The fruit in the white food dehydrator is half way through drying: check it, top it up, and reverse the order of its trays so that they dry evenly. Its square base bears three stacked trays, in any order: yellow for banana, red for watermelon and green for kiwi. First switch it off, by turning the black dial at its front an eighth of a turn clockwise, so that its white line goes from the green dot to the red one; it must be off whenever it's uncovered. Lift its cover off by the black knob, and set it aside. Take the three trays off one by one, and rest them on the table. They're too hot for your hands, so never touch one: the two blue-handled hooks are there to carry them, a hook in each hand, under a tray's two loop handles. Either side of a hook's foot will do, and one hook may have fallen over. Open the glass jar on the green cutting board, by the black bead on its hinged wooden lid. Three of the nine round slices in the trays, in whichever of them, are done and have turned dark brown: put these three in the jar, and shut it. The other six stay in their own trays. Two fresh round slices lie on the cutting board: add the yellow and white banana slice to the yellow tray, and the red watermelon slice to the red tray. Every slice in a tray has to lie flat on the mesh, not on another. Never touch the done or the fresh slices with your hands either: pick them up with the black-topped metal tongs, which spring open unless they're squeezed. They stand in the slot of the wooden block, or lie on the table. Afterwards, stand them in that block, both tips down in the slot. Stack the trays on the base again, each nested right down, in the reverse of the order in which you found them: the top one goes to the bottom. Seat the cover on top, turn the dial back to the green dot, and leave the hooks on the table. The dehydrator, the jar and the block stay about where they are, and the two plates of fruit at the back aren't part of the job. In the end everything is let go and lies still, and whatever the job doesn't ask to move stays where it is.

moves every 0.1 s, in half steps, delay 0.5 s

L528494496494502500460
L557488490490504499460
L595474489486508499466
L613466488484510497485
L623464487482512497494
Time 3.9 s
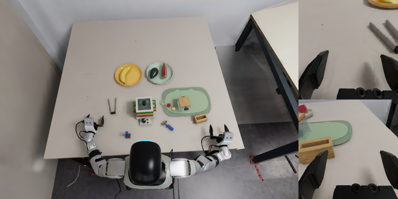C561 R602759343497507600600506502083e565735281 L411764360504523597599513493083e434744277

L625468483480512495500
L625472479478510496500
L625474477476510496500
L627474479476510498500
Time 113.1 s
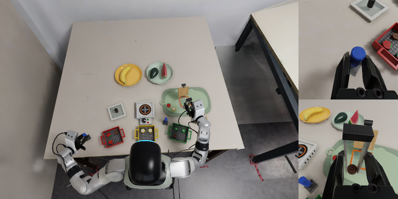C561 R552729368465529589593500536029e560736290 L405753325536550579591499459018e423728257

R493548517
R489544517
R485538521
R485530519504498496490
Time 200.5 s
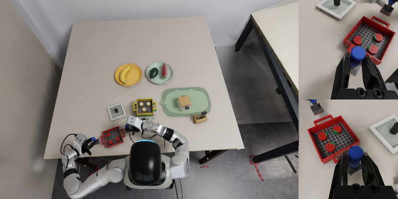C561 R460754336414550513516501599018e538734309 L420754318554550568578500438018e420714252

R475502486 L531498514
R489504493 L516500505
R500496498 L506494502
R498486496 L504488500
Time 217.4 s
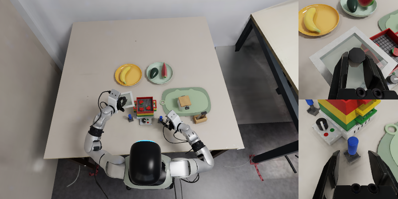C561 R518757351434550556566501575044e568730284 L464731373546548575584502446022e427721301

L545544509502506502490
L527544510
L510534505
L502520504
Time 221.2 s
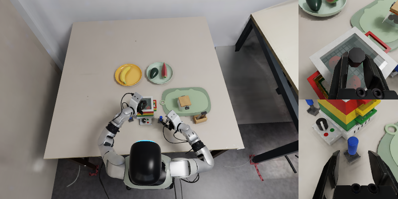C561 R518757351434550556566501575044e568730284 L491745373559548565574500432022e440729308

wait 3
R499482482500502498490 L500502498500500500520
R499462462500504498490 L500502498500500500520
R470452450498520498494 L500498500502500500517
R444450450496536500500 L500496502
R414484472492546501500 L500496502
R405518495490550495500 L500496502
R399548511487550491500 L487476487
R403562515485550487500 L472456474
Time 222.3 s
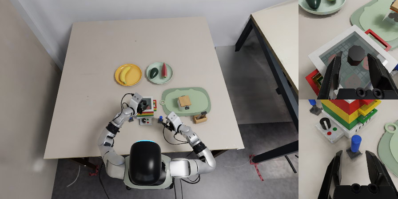C561 R518754348437551559568500573035e568730283 L491746373559549564574500432040e440729308

R421556516489542487500 L459448463500496498500
R433544517493536488500 L455444461502494496500
R463526509499520490500 L438456448502490496500
R476510500502506496500 L419462440502486496500
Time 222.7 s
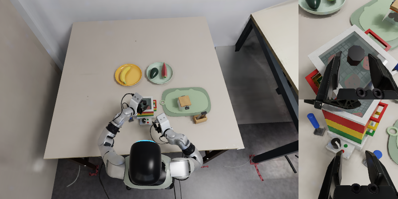C561 R504749346455550574587504550035e555741288 L491745372559550564573501432041e439729308

R490500497 L411462430504484496500
R488498495 L405456429506482496500
R485498493 L404452427506482496500
R485498493 L403448431508480497500
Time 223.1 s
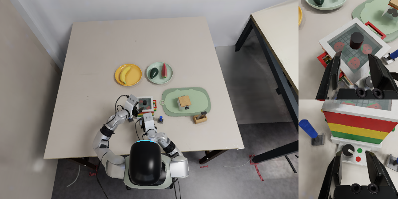C561 R491757350478558579597503525035e534747292 L483741365556552564575501434041e433727303

R488498495 L418448444512484497500
R492498497 L427450455512486497500
R496498498 L454460479512492499500
L474470496510494501500
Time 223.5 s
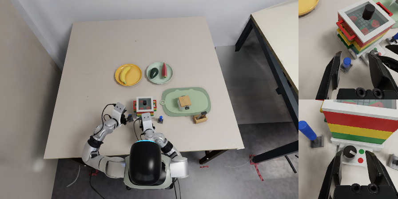C561 R491758350481558579597501522035e532747292 L465740352548555568582499443041e423726288

L490482505508498501500
L494490504
L494494504
L494494504
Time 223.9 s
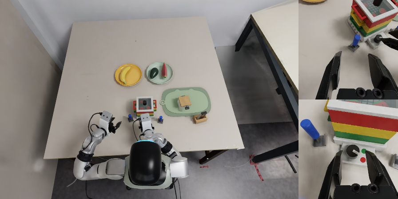C561 R490758350480557579597501524035e532747292 L451736340543555572587497451041e418723272

L494494504
L494496502
L496498502
hold
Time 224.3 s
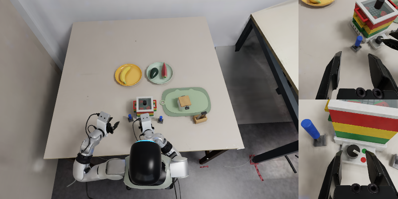C561 R489758350480557579597501524035e532747292 L450733340542553574587499451041e418723270

hold
hold
R498516504
R499532510500498498500
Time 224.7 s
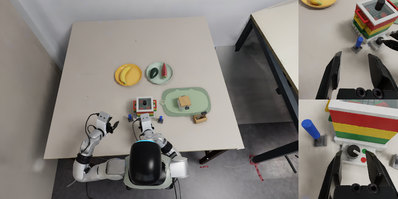C561 R489758350480557579597501524035e532747292 L450733340541552575587500452041e418723270

R501540514
R503540516
R499532516
R501528518
R503516514500500500480
R505508508500500500480
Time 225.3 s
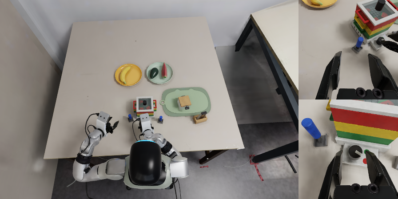C561 R488761350479557579597501525035e532747292 L449732340541552575588500452041e418723270

R500504502498498500488
R500504502498500500489
R500504502498500500489
R502504502500500500489
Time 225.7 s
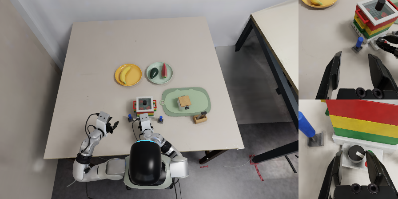C561 R488766353479557579597500525031e533747292 L450733340541552575587500452041e418723270

hold
hold
R500504500498488500490
R500504500498474500490
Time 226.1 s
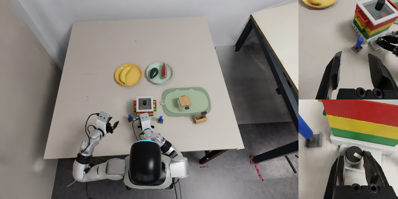C561 R488766353479557579597500525026e533747293 L450733340541552575587500452041e418723270

R498502498498464500490
R500502498500464500490
R500502498500464500490
R500502496500462500490
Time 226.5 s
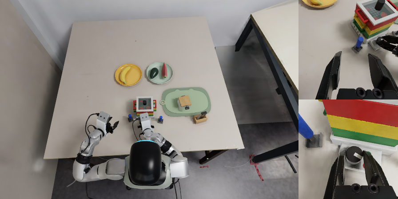C561 R488766354478557579596500526026e534747293 L450733340541552575587500452041e418723270

R498502496498462500490
R498502496498462498490
R496502496498462500490
R498502496500462500490
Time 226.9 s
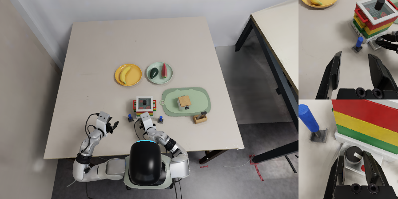C561 R487766354462557573589500545026e540744296 L450733340541552575587500452041e418723270

R498502494500460500490
R498502494498460500490
R498502494498462500490
R498502494498462500490
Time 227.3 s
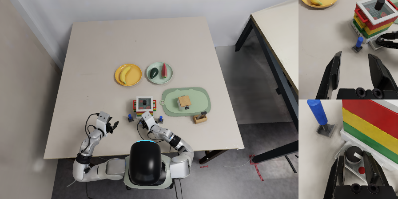C561 R487766354447557562576500565026e547740299 L450733340541552575587500452041e418723270

R496502494498476500490
R498502496498488500490
hold
hold
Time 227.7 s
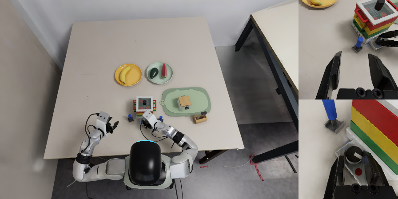C561 R487766353434557548559500581026e551735302 L450733340541552575587500452041e418723270

hold
hold
hold
hold
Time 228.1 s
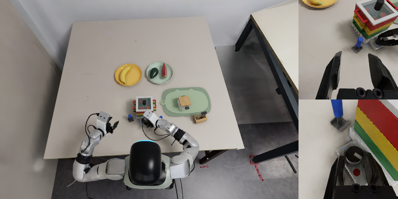C561 R486766353428557540549500587026e552732304 L450733340541552575587500452041e418723270

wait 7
R500502496498498500514
R500502496498498500507
hold
R502496504
R502498504
R502498504
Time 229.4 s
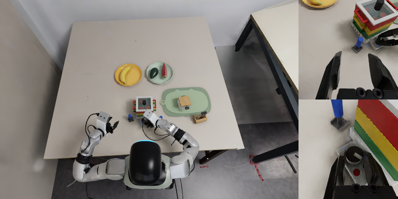C561 R486766353428557539548500588027e552732304 L450733340541552575587500452041e418723270

R502498504
R500498502
hold
hold
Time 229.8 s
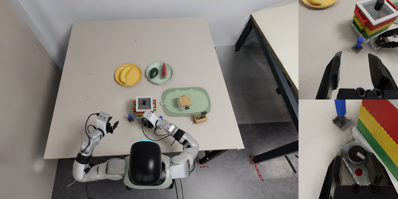C561 R486767352428558538547500588034e552733304 L450733340541552575587500452041e418723270

hold
R502480500
R504460498
R513448485
R520446474502502502500
R542450477502510502500
R559452484502516502500
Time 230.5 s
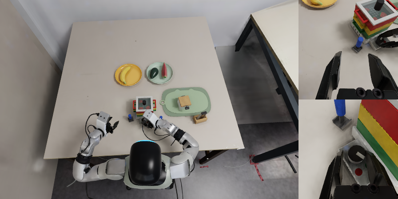C561 R486766352428558538547501588033e552732304 L450733340541552575587500452041e418723270

R584442492504524502500
R600432495504530504500
R608424496504532504500
R610422498504534506500
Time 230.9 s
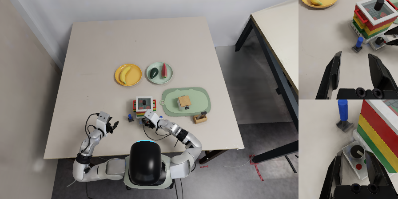C561 R489759350428558539548501588033e556730303 L450733340541552575587500452041e418723270

R608420496506532506500
R610420498506534506500
R594422503508530505500
R581430506508526505500
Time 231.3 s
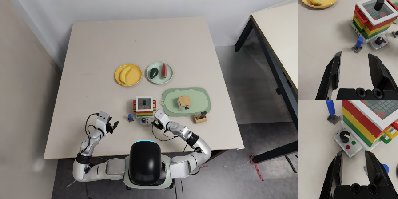C561 R505750347435557550561500579033e566725294 L450733340541552575587500452041e418723270

R547452509508516503500
R525470510508508501500
R509486507
R508496505
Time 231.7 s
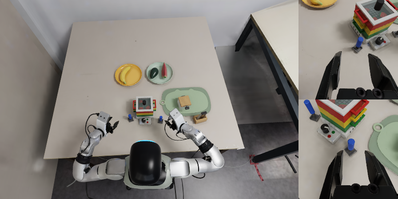C561 R525740346446557562576501565033e575716282 L450733340541552575587500452041e418723270

R510498505
R510498505
R508500503
R506500502
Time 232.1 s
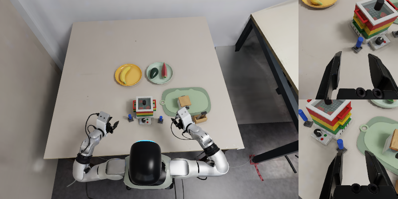C561 R532733346450554568581500559033e576712277 L450733340541552575587500452041e418723270

hold
hold
hold
hold
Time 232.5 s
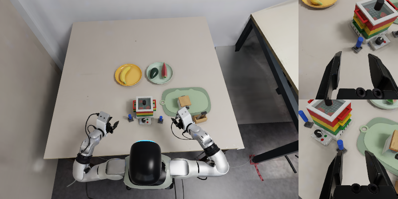C561 R532733346450553568581500559033e576711276 L450733340541552575587500452041e418723270

hold
hold
hold
hold
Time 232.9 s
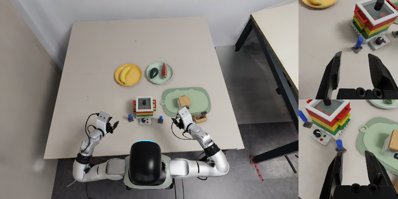C561 R532733346450553568581500559033e576711276 L450733340541552575587500452041e418723270

hold
hold
hold
hold
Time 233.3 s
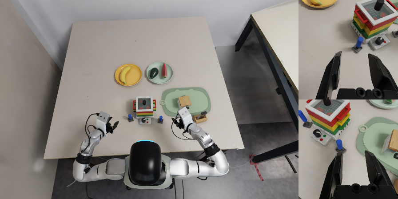C561 R533733346450553568581500559033e576711276 L450733340541552575587500452041e418723270

hold
hold
hold
hold
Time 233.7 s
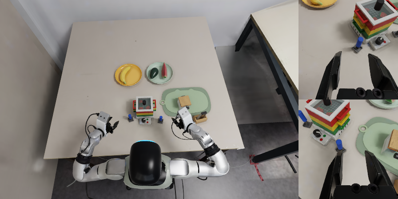C561 R533733346450553568581500559033e576711276 L450733340541552575587500452041e418723270

done
